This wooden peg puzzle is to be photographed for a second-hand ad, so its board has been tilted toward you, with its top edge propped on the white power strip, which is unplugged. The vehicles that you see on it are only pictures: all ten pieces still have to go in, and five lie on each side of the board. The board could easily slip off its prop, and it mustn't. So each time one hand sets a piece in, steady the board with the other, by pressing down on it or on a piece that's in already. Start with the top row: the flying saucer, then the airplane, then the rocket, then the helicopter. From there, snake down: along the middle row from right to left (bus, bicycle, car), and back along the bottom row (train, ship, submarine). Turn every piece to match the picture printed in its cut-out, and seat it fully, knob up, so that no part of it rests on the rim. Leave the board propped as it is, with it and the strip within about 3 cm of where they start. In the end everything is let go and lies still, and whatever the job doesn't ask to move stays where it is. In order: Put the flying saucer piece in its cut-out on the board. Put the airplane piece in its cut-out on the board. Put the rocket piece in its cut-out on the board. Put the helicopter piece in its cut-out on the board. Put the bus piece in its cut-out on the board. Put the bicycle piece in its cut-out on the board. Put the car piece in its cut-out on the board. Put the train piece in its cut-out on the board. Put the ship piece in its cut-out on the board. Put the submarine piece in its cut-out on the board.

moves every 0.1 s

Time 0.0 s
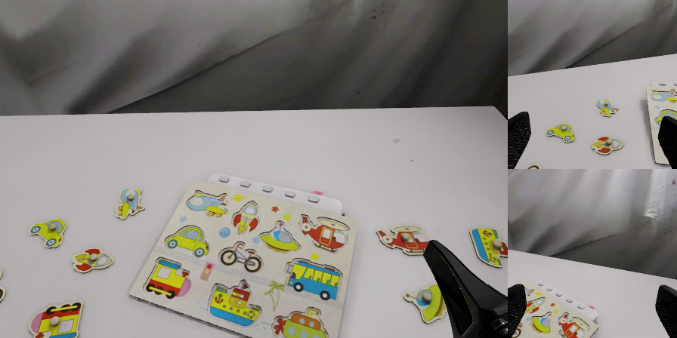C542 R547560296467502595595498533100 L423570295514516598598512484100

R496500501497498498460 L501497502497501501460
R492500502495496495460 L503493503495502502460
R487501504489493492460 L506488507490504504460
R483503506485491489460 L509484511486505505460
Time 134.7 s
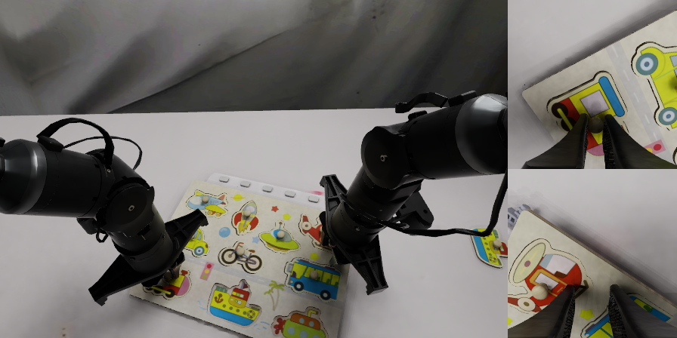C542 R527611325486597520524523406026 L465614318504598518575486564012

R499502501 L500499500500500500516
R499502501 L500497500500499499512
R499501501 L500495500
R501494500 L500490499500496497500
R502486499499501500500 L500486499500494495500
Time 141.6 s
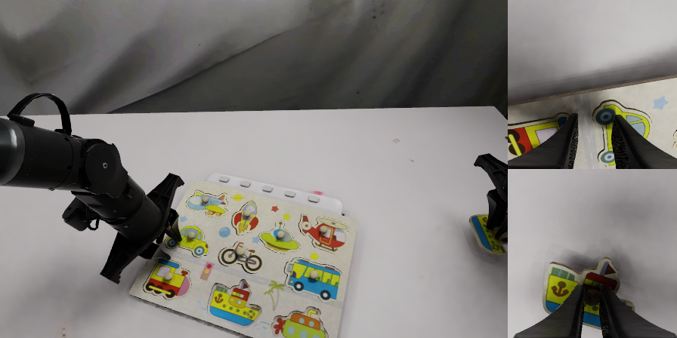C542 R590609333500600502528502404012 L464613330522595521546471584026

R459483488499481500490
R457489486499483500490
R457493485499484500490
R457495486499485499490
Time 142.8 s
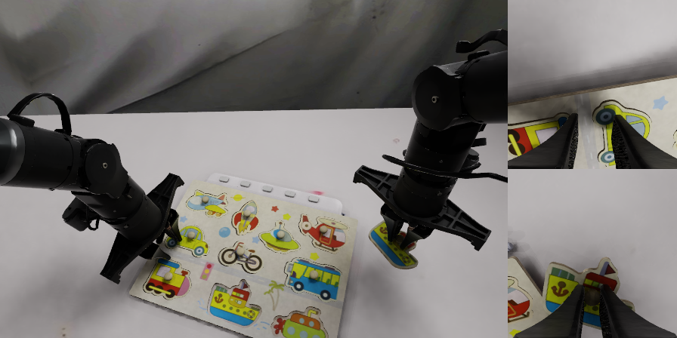C542 R547602323502600504574501432012 L464613330522595521546471584026

R457501491502486499490
R458501492502486499490
R457501493502486498490
R456501494502486498490
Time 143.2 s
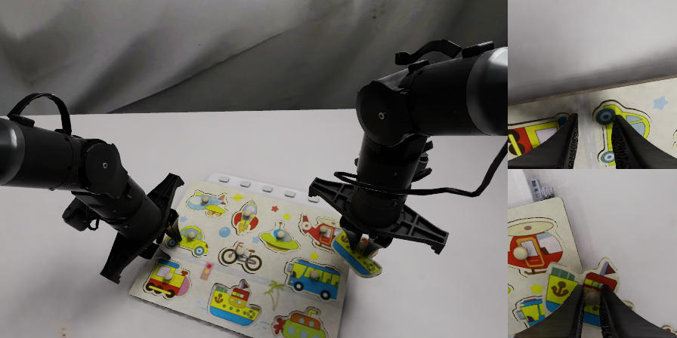C542 R533602320503600507584502446012 L464613330522595521546471584026

R457502494501486498490
R458504493500486498490
R458505492500486497490
R458505491500487497490
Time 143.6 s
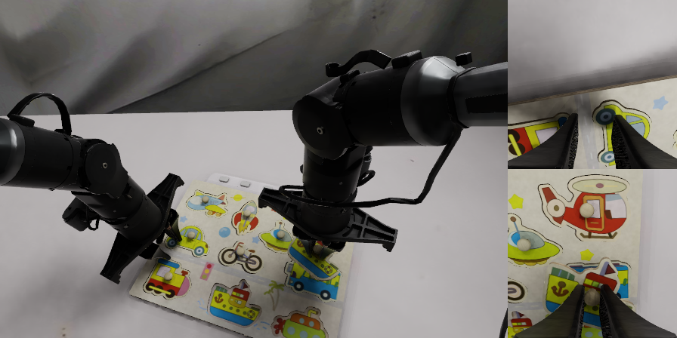C542 R517601319502599510592502461012 L464613330522595521546471584026

R459506490500487496490
R460507490500486496490
R460508489500486495490
R463510489500485495490
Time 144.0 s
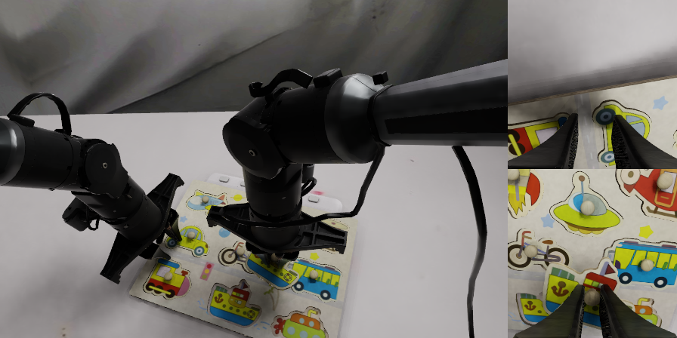C542 R503603317503599512597500476012 L464613330522595521546471584026

R468512490500486495490
R474512491500488496490
R482511493499491496490
R488512494499491496490
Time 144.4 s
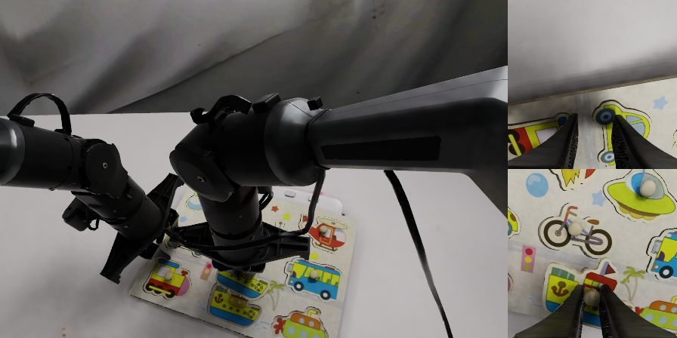C542 R494605314503599514599498488012 L464613330522595521546471584026

R492513495499491496490
R495514495500492496490
R495513496500493497490
R495511497500494498490
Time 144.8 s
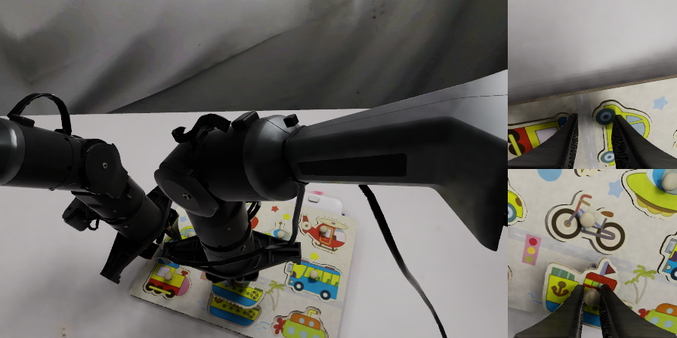C542 R492608313506599513600495495012 L464613330522595521546471584026

R496511497500495499490
R496511496500497499490
R497512496
R499511496
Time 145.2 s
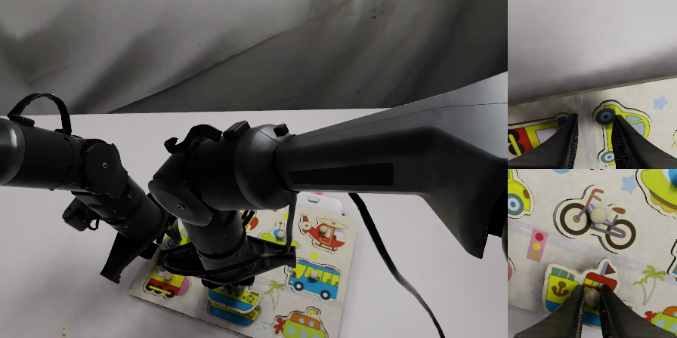C542 R491610312505599514600495498012 L464613330522595521546471584026

R500510497
R501508498
R501507498
R502507498
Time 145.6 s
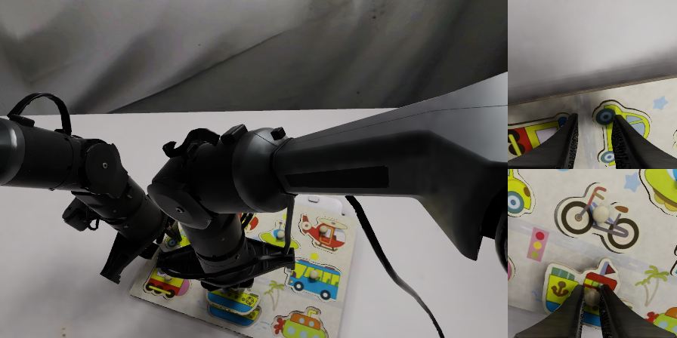C542 R490610312505599514600495499012 L464613330522595521546471584026

R502507498
R501506498
R501503499
hold
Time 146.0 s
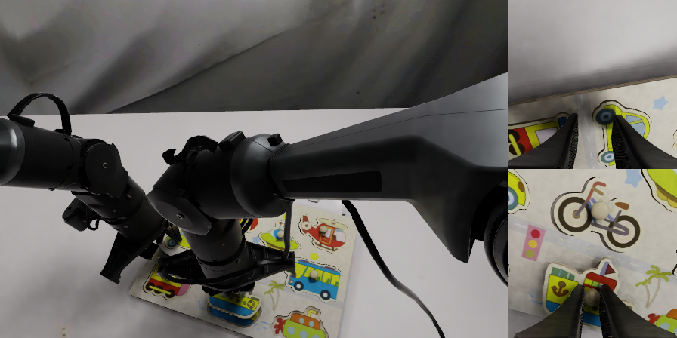C542 R491612311506599513600494499012 L464613330522595521546471584026

hold
hold
R500503498
R499505496
R499506495
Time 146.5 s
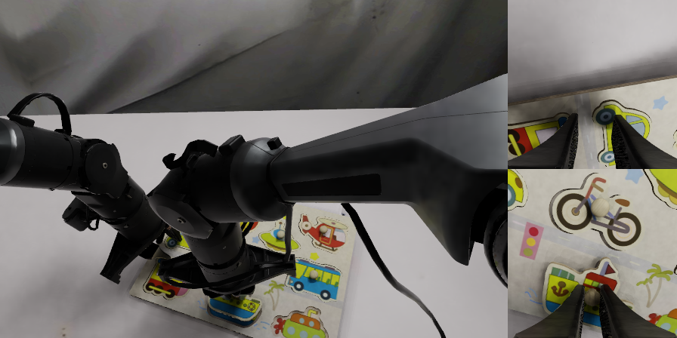C542 R491613310506599514600494499012 L464613330522595521546471584026

R499505497
R499504498
R500502499
R500501500
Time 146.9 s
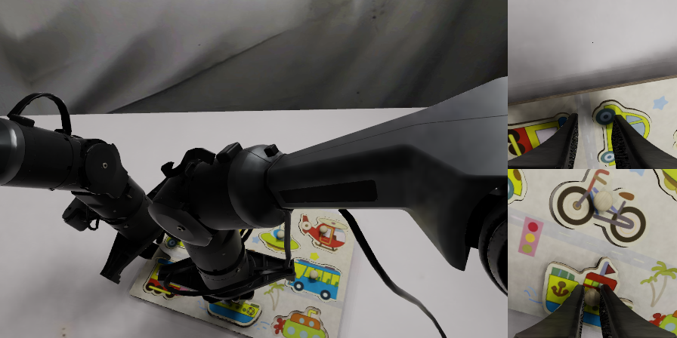C542 R491614310506599514600494499012 L464613330522595521546471584026

R500501500
hold
R500501500
hold
R500501500
hold
R500501499
R500501499
R500502499
R500502499
R500504500
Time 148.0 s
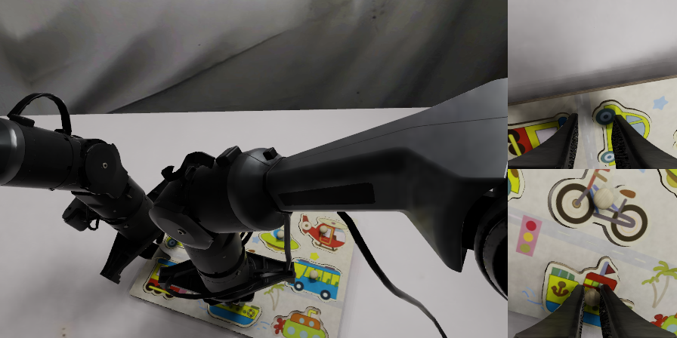C542 R491615310506599514600494499012 L464613330522595521546471584026

R500505500
R500504500
R500502500
R500502500
R500502500
R500502500
R500502500
R500502500
R500502500
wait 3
R500501500500500500516
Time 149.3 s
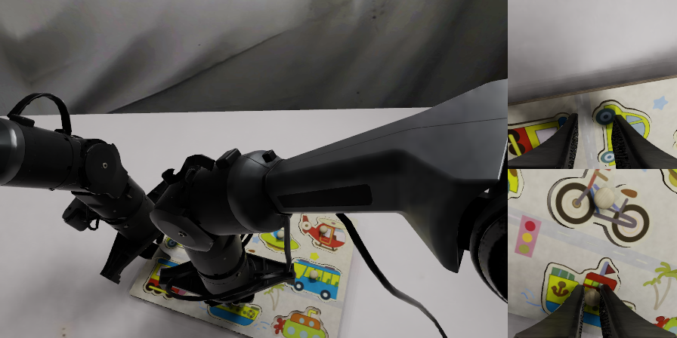C542 R491616310506599514600494499013 L464613330522595521546471584026

R500501500500500500516
R501493498499500500512
R503484496
R513476490497502500500
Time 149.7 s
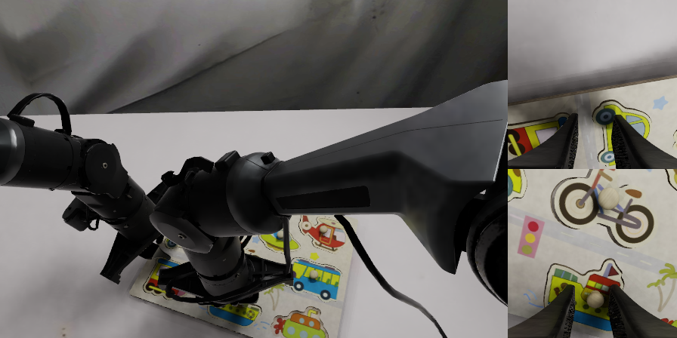C542 R490615309506599514600494499026 L464613330522595521546471584026

R522468484496503501500
R532471479496503501500
R538479478496503501500
R541486478496503501500
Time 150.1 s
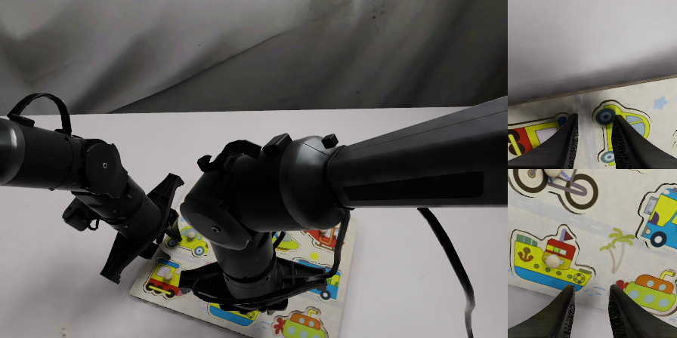C542 R500609303506599510600494497026 L464613330522595521546471584026

R540490479497503502500
R537491480498503503500
R536492480498502503500
R535492481498502503500
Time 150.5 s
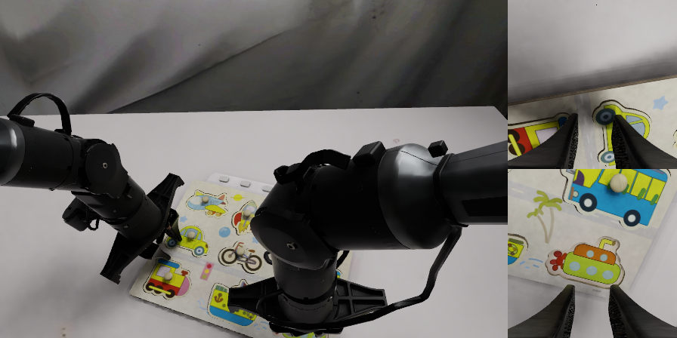C542 R514609296507600507600494494026 L464613330522595521546471584026

R536493480498502503500
R536493481498503504500
R536494480498503504500
R536495480498502503500
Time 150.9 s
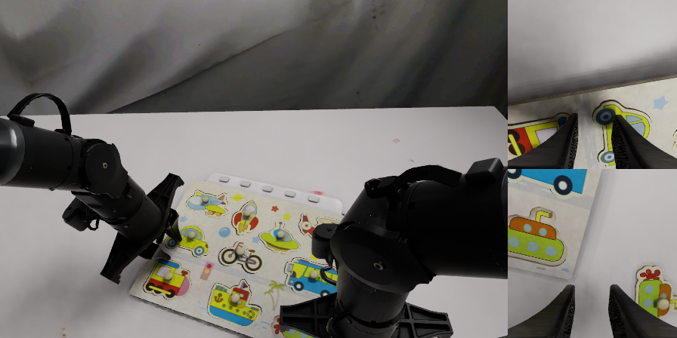C542 R527608289505600504599495491026 L464613330522595521546471584026

R536495480498502503500
R536498481498502503500
R533500482498502503500
R526500484498502503500
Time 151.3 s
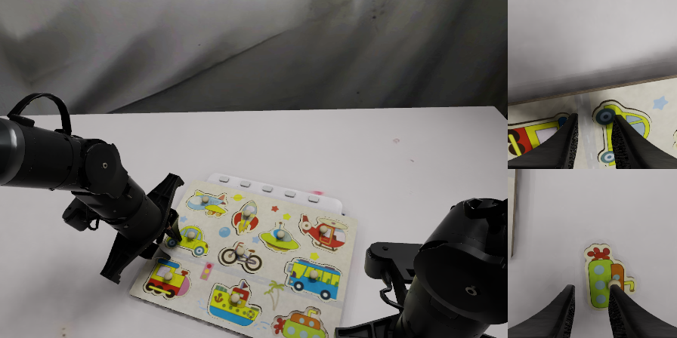C542 R540609282504600501599496489026 L464613330522595521546471584026

R518505489498502503500
R511508493499502503500
R506510496499502503500
R502509499
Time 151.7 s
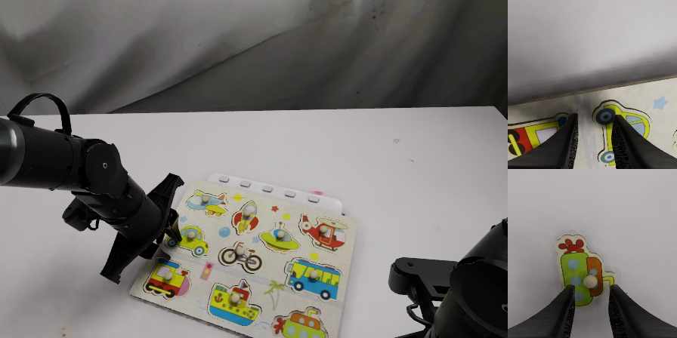C542 R545612280503600499599497487026 L464613330522595521546471584026

R499508500
R498508500
R498507500
R499507500
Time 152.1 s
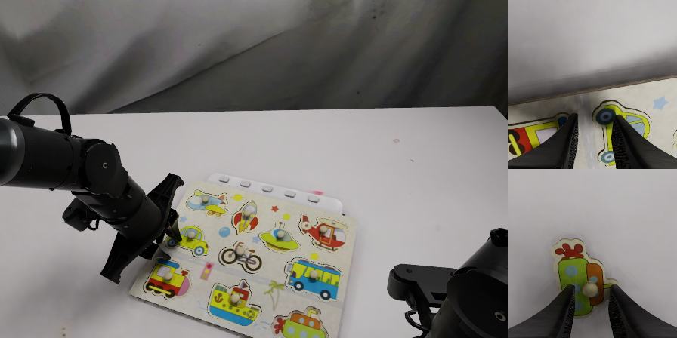C542 R545615280502600499599498487026 L464613330522595521546471584026

R499507500
R499505500
R498502500
hold
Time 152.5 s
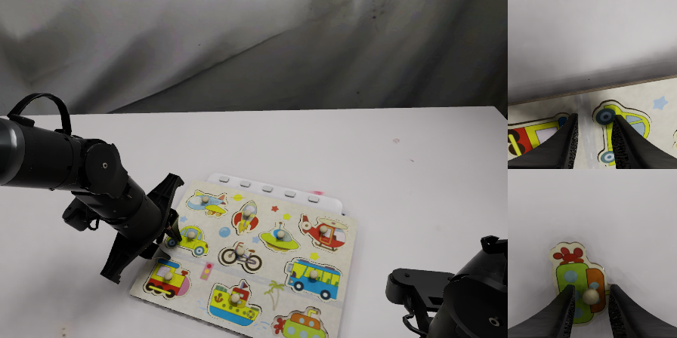C542 R545617280502600499599498487026 L464613330522595521546471584026

hold
hold
hold
hold
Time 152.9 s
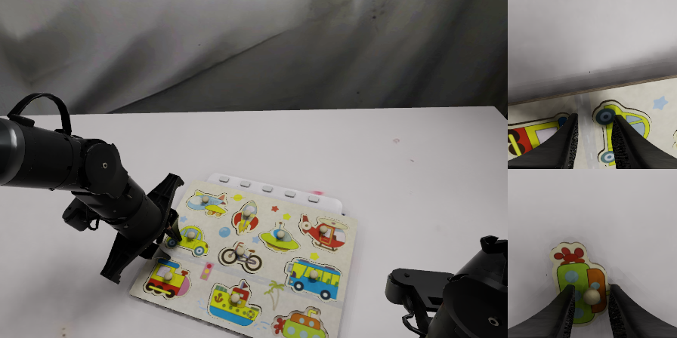C542 R544617280501600499599499486026 L464613330522595521546471584026

hold
hold
hold
hold
hold
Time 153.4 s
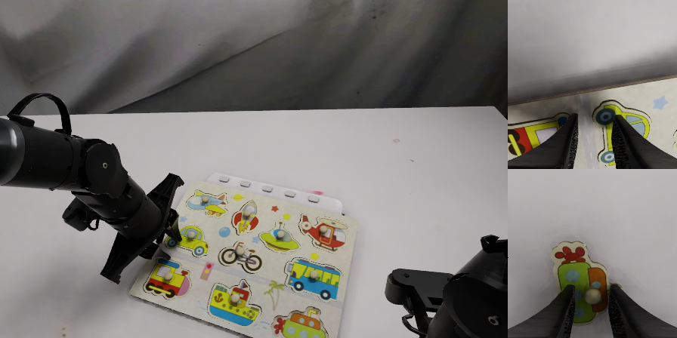C542 R544617279501600499599499486026 L464613330522595521546471584026

R500499501501500500475
R500499501501500500475
R500499501500500500487
R500500500500500500490
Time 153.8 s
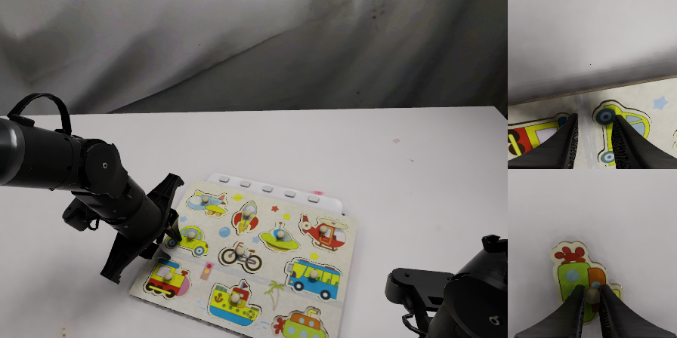C542 R544617280501600499599499486012 L464613330522595521546471584026

R500500500500500500490
R500500500500500500490
R500496500500497500490
R500492500501493500490
R499486501502486499490
R497481502502480498490
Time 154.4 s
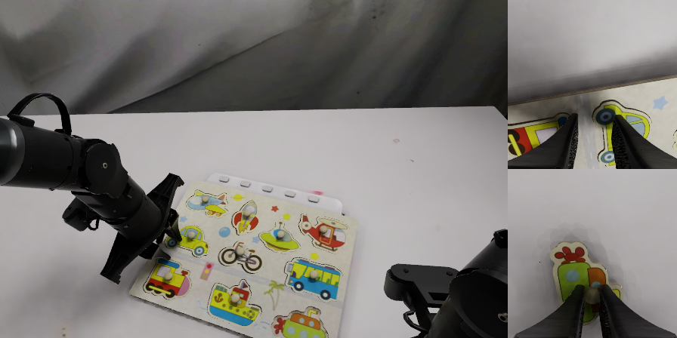C542 R544614280500600500600500493012 L464613330522595521546471584026

R492480508503476498490
R487480513503474497490
R482485517503474497490
R479489520503474497490
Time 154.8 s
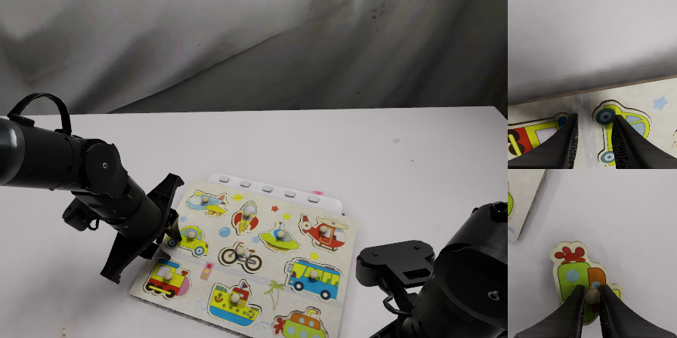C542 R538608285500600504598499520012 L464613330522595521546471584026

R478495520502474496490
R478498520502474495490
R478499521502474495490
R478499521503474495490
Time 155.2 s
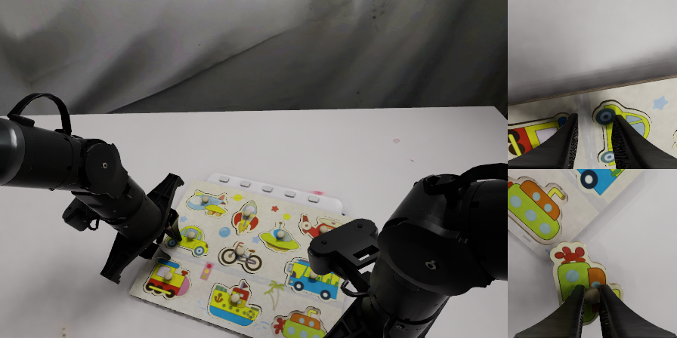C542 R530606292502600508589495545012 L464613330522595521546471584026

R477499521503474495490
R477500521502474495490
R476501522502474494490
R478502520502475494490
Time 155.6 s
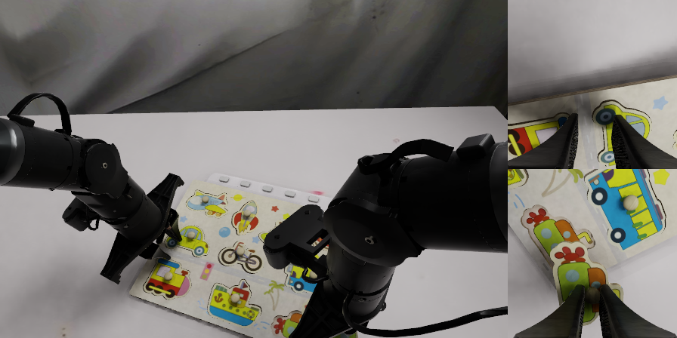C542 R522606299503599511574490567012 L464613330522595521546471584026

R485502514502482495490
R487505510501483495490
R488508508501483495490
R488509507501483495490
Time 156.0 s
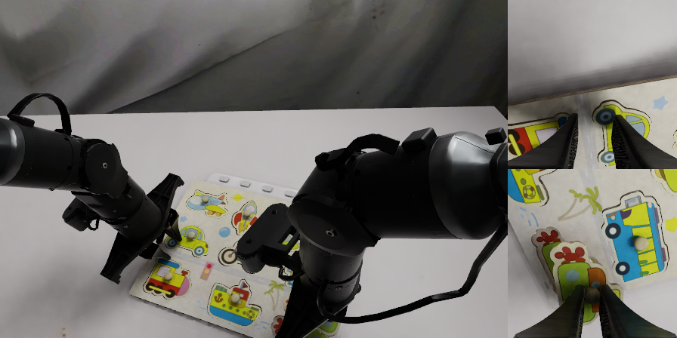C542 R518607302505599513560487579012 L464613330522595521546471584026

R490510504502484496490
R492510502502485497490
R493510501502486497490
R494510499501490498490
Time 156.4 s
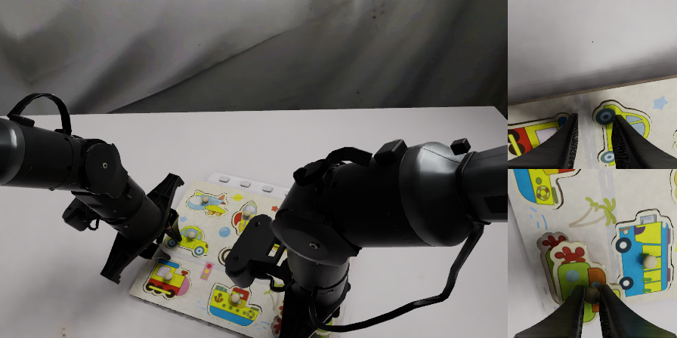C542 R516609303506599515548484586012 L464613330522595521546471584026

R495511497501494499490
R496512497500496500490
R497511497
R498508498
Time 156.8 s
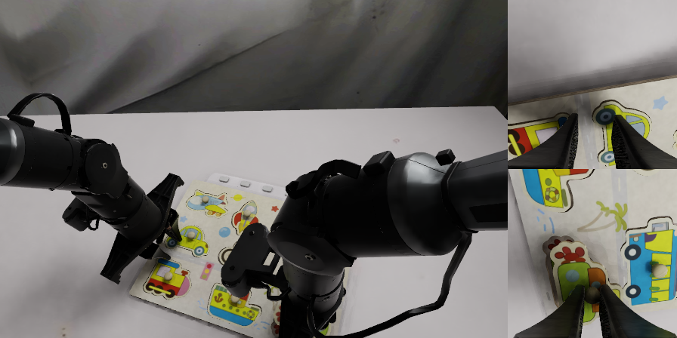C542 R515611302506599515546484588012 L464613330522595521546471584026

R498506499
R499505499
R499505499
R499505499
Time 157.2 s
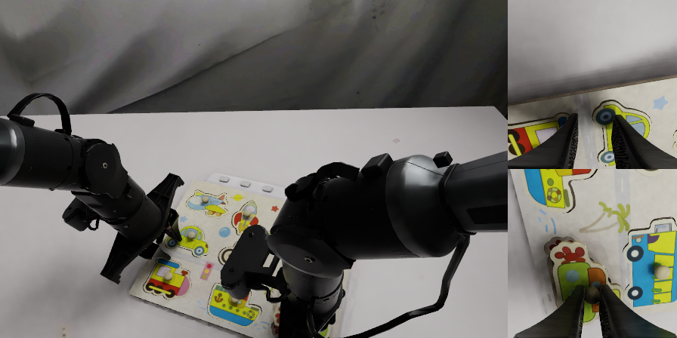C542 R515611302506599515545484588012 L464613330522595521546471584026

R499504499
R500502500
hold
hold
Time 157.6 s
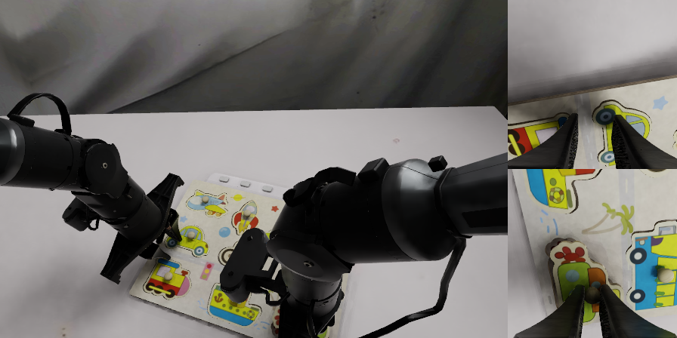C542 R514612302506599515544484588012 L464613330522595521546471584026

hold
R500503498
R499505496
R499506496
R499504498
R500503500
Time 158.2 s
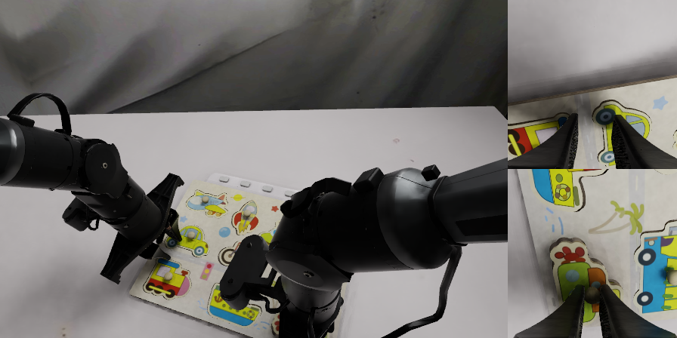C542 R514614301506599515543484589012 L464613330522595521546471584026

R500501500
R500501500
hold
R500501500
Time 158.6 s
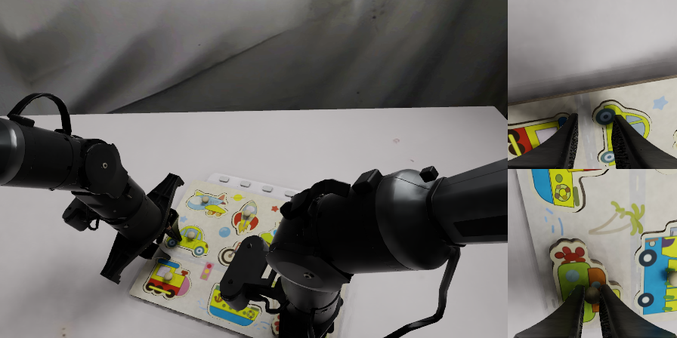C542 R514614301506599515544484589012 L464613330522595521546471584026

hold
R500501499
hold
hold
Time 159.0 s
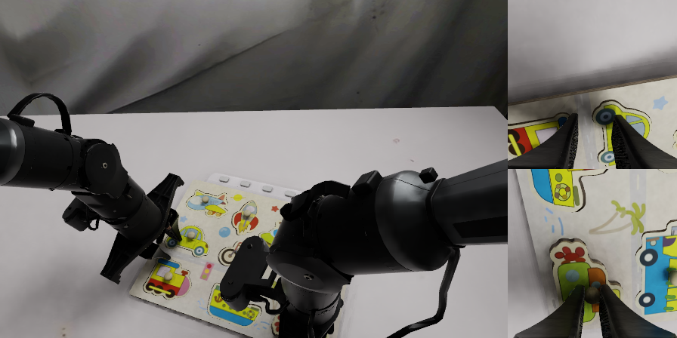C542 R514614301506599515544484588012 L464613330522595521546471584026

R500501500
hold
R500502500
R500502499
R500504499
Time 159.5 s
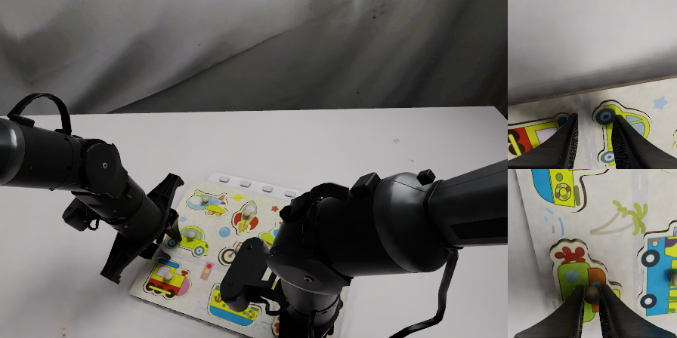C542 R514615300506599515544484588012 L464613330522595521546471584026

R500505500
R500504500
hold
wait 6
R500501500500500500516 L500501501
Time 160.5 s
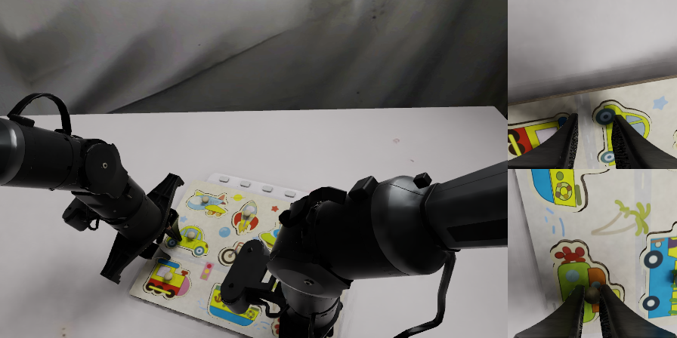C542 R514616300506599515544484588013 L464613330522595521546471584026

R500500500500500500516
R500495499500500500512 L500500501
R500488498
R503477496 L499493500
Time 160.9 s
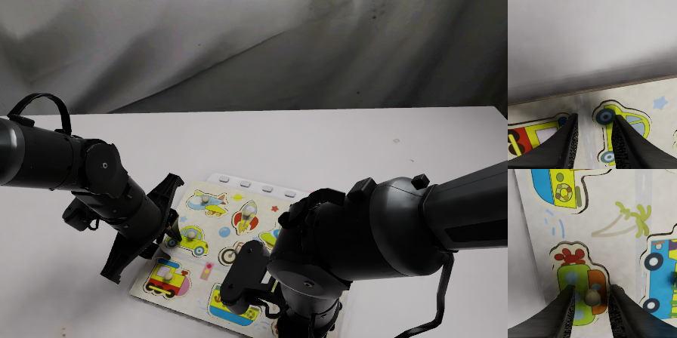C542 R514615300506599516544483588026 L464613330522595521546471584026

R505466495 L498486499
R517460492 L491473498
R527460490 L484461497
R533467489 L472462498
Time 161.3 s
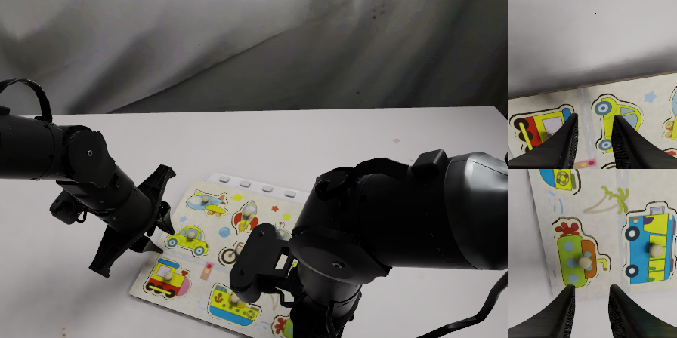C542 R519605299504598517543483588026 L461607330522595521544471585026

R536475489 L464467500
R534479489 L461472502
R523484491 L472480500
R521486492 L476483498
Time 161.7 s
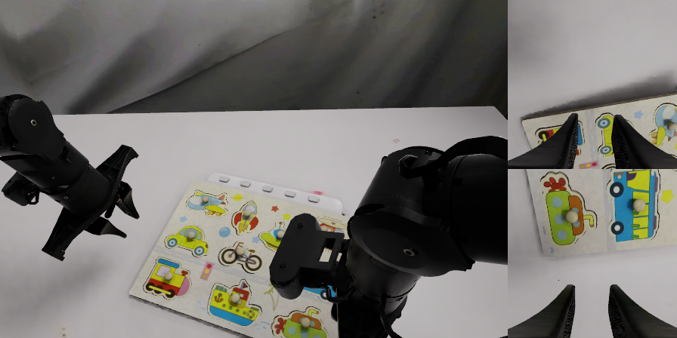C542 R528599297505598517543483588026 L449600331521595523544470585026

R519487492 L478485497
R520486492 L478485496
R518487492 L480486497
R514490493 L486488497
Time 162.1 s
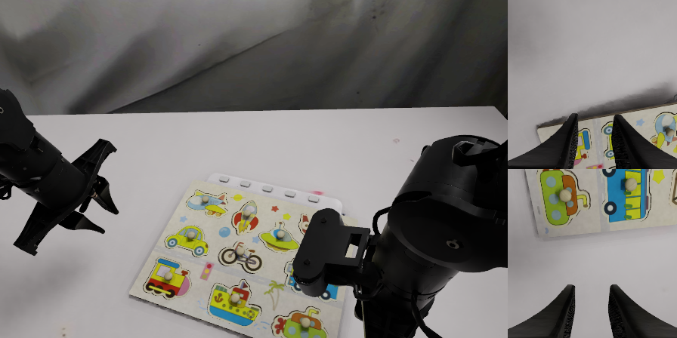C542 R533596296505598517543483588026 L442597331521595522545470584026

R512491494 L489489497
R510492494 L491489497
R510492494 L492489498
R509492494 L493489498
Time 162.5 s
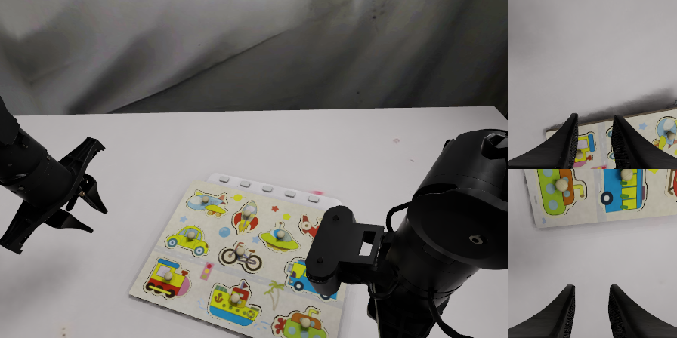C542 R535595295505598517543483588026 L439596331521595521545471585026

R509493494 L493488499
R509493493 L493488499
R508493494 L495488500
R505494494 L497489500
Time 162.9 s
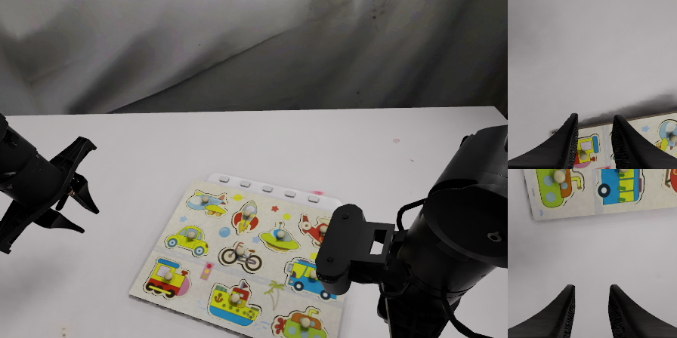C542 R537594295505598517543482589026 L436595330521596520545472585026

R503495495 L500490501
R503496495 L501490501
R503496495 L501490501
R502495495 L501490501
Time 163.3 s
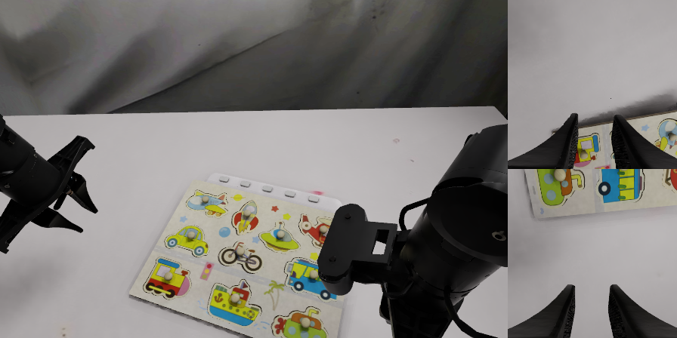C542 R537594294505598517543483589026 L436595330522595521545471585026

R502496496 L501492501
R501498498 L501495501
L500498501
hold
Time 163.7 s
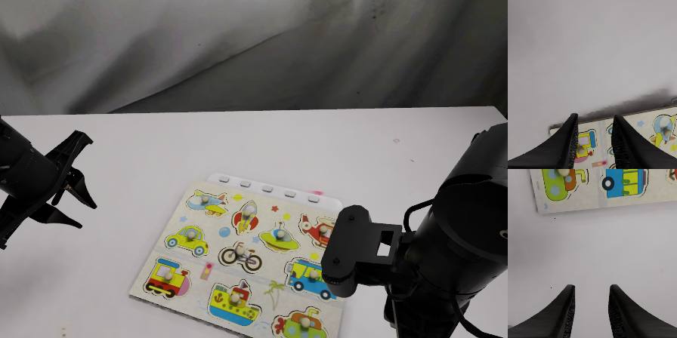C542 R538593293505599515544484589026 L436593330522595521545470584026

hold
hold
hold
hold
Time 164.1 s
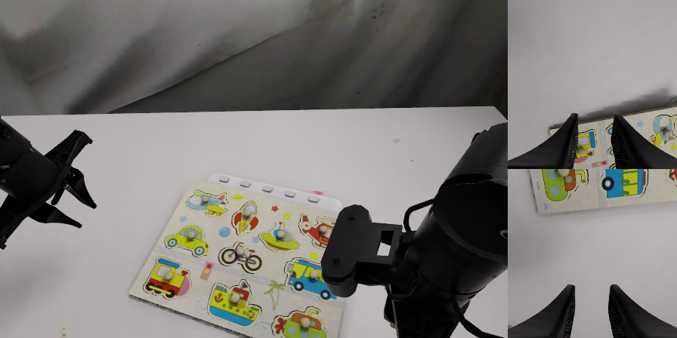C542 R538593293505599515544484589026 L436593331523595522545470584026

hold
hold
hold
hold
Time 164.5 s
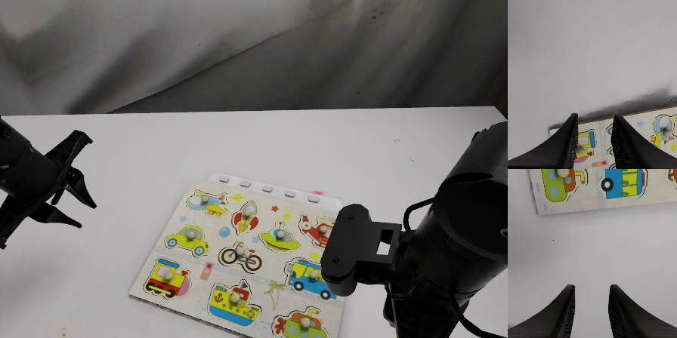C542 R538593294505599515544484588026 L436593331523595522545470584026

hold
hold
hold
hold
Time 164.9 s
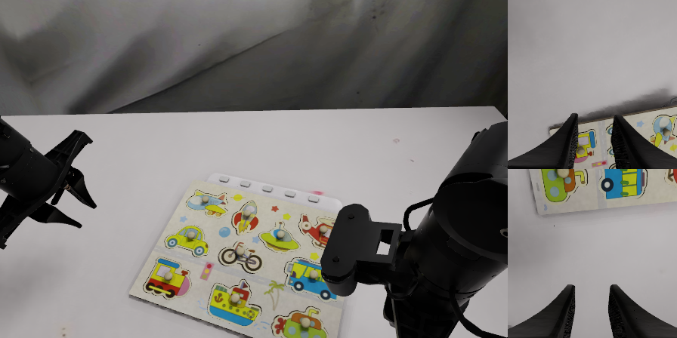C542 R538593294505599515544484588026 L436593331523595522545470584026

done
